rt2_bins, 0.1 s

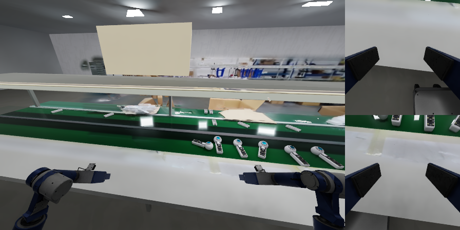R 532 -402 105, 62 -1 -78, 0 -100 1, 86. L 520 381 102, 62 0 -79, 0 -100 0, 86. Base. Camera 110 -8 648, 91 2 -42, 2 -100 0

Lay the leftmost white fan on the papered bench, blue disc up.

0 128 128 128 128 128 128 0 128 128 128 128 128 128 0 132 127 129
